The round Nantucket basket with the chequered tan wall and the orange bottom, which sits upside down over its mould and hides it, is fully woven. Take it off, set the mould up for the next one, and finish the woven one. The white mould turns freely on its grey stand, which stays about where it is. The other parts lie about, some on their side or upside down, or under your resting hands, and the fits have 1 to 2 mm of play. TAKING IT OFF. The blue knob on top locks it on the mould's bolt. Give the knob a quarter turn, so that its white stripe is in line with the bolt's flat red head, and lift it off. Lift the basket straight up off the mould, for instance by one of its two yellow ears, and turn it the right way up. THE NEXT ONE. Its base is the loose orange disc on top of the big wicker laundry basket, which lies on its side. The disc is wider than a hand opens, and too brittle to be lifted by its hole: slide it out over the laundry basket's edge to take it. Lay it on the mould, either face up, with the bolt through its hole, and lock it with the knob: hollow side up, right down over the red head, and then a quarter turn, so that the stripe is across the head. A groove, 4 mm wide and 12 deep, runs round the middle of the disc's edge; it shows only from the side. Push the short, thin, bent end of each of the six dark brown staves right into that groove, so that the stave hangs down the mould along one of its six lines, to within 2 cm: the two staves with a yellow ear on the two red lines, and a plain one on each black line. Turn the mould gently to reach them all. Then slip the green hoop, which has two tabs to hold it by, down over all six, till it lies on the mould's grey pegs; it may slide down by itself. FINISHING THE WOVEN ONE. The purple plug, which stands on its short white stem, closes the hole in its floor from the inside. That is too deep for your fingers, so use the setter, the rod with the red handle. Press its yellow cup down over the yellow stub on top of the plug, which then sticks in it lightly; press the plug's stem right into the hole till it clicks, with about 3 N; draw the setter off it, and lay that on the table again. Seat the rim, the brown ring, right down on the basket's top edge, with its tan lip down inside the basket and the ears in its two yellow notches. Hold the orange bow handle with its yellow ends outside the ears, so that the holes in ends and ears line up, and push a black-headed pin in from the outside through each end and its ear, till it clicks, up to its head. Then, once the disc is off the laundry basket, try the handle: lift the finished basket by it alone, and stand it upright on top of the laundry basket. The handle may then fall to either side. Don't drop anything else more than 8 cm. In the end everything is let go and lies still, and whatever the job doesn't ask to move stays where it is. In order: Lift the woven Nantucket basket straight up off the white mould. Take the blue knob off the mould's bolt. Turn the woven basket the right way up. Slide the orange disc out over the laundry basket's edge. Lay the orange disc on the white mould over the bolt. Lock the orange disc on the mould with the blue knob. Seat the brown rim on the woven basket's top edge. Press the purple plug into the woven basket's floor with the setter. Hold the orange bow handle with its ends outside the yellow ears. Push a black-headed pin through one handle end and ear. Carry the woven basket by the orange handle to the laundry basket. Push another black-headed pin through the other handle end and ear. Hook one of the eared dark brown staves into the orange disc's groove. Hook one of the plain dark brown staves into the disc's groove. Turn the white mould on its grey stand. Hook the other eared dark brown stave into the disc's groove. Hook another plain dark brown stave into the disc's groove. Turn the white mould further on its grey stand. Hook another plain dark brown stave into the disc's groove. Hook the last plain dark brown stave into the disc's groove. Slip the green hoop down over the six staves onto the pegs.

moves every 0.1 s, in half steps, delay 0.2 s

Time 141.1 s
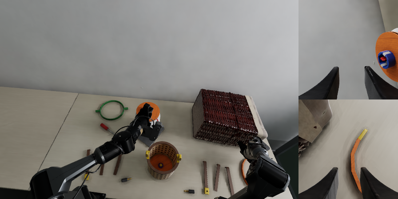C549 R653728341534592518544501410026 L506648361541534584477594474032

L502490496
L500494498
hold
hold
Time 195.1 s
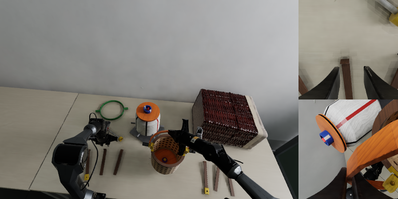C549 R534668348440547564487574434006 L443724355503600501600498497030

R576386522516510503496 L489504487
R576388520518510501496 L489504487
R578388520520510500496 L489504487
R580390522522510498496 L491502489
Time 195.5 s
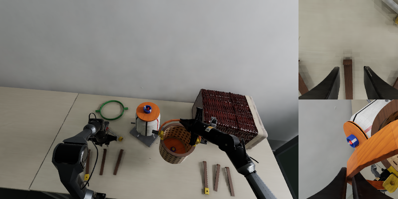C549 R546652354442543569483577438006 L442725354502600501600498500030

R580394524522512496496 L495500492
R581402532522512494496 L498500494
R581410538520512494496
R586418545520514494496
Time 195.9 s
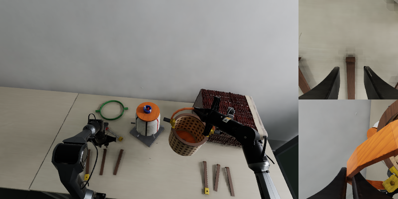C549 R559635357447537577480582447006 L441726353501600499600499501030

R588422551520514494496
R593432555521516492496
R595438559521516492496
R597446560519516492496
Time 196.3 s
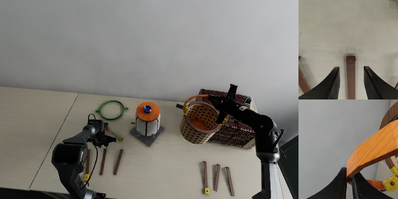C549 R573623365454531583479587456006 L441726353501600499600499501030

R599452562520518494496
R601462562518518495496
R605466562518518495496
R607472562518520497496
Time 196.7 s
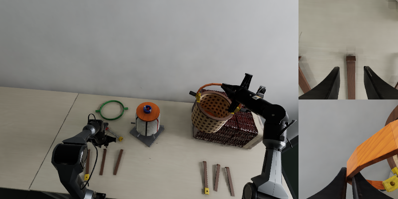C549 R588617376462526589479591465006 L441726353501600499600499501030

R609476560518520497496
R611482557518522497496
R615484555518522497496
R614490549518522497496
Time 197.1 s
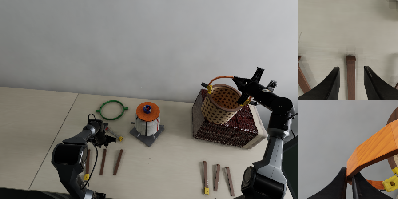C549 R605616387471522593477593471006 L441726353501600499600499501030

R612492545518522497496
R593498533516520497496
R574504522516516497496
R547508510514512497496
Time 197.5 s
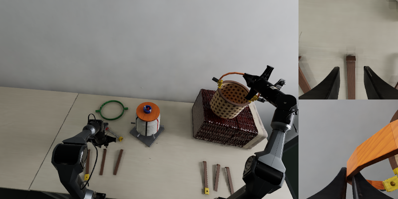C549 R622620396480518596475594477006 L441726353501600499600499501030

R528514502510508497496
R516512497508506497496
R511500491508506497496
R509480487510506497496
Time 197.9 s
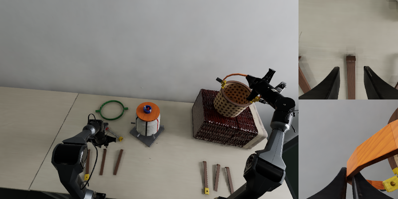C549 R629626400484516597474594480006 L441726353501600499600499501030

R505480488508504497496
R505480490506504498496
R505480490506504498496
R505480490506504498496
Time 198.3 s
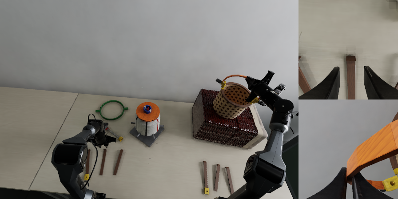C549 R629627400485515598474595482006 L441726353501600499600499501030

R505480490506504498496
R505480492506502498496
R506482494
R504486496
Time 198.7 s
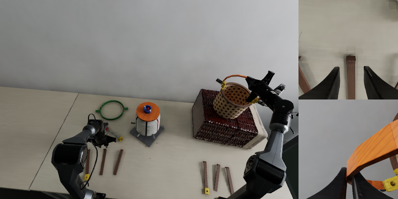C549 R629627399486514598474595483006 L441726353501600499600499501030

R502490496
R502492498
R500494500
hold
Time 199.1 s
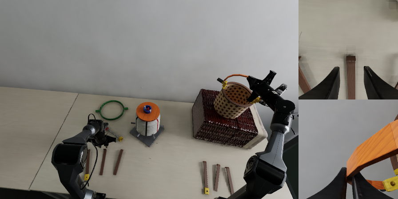C549 R630626399486513598475595484006 L441726353501600499600499501030

hold
hold
hold
hold
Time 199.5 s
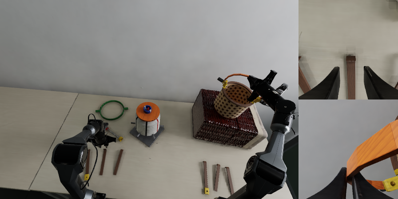C549 R630625398486512598475596485006 L441726353501600499600499501030

R500504500
R500506500
R500512500
R502518502
R502518502
R502518502498500500496
R504518504496500502496
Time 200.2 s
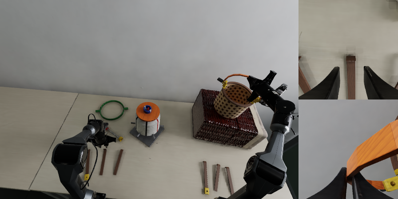C549 R630626399486512598475596485006 L441726353501600499600499501030

R502516504
R504518506494500504496
R509522509492500505496
R509522511492500505496
R507526511492498503496
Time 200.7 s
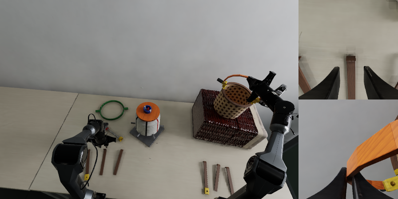C549 R630627399486512598474595485006 L441726353501600499600499501030

R505530510492498503496
R502526506494498502496
R502530504494498500496
R502538506494498500496
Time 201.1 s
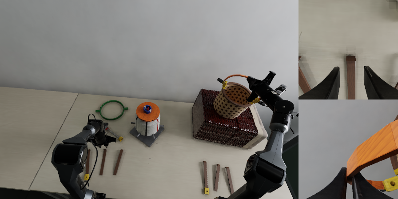C549 R631628400487513598473595484006 L441726353501600499600499501030

R502538506494498500496
R502538504494498502496
R502536502492498501496
R500534502492498501496
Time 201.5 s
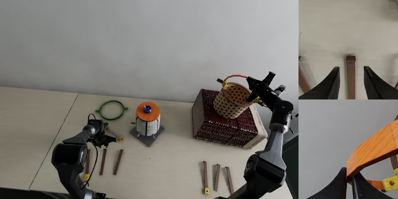C549 R631628400487512598473595485006 L441726353501600499600499501030

R500534504490498503496
R500536504490498503496
R500534504492498503496
R500532504492498503496
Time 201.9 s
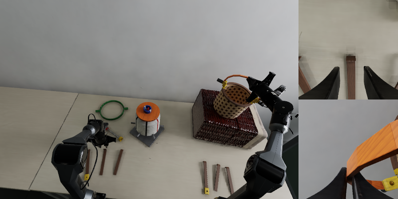C549 R632628400487512598473595485006 L441726353501600499600499501030

R500530504492496503496
R498528504492496503496
R498526504492498503496
R500500500500500500496
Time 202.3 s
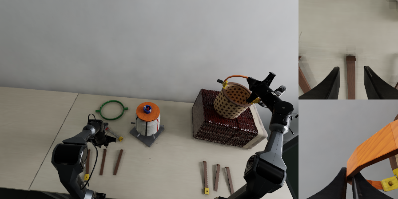C549 R632629400488512599473595485006 L441726353501600499600499501030

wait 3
R500502500500500500518
R500502500500500500518
R500500500500500500512
R502486500
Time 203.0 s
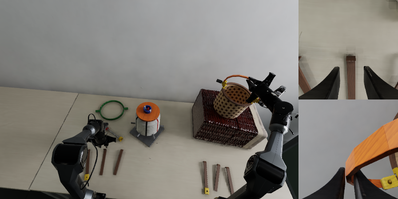C549 R632630400487513598472595484016 L441726353501600499600499501030

R502480498
R502482498
R503484490
R504486480
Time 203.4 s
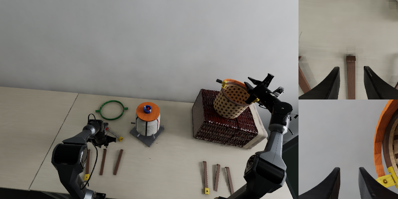C549 R631631400486514598472594482022 L441726353501600499600499501030

R505486457
R501486438
R482502425495494486500
R463516419488492475500
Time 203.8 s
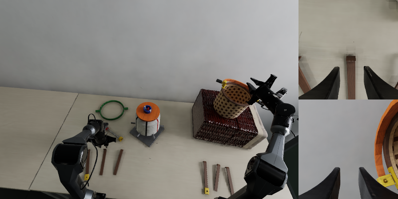C549 R633630396488514598472595483022 L441726353501600499600499501030

R435550415474484456505
R417578412465478441505
R411604411458470429505
R411620413456466427500
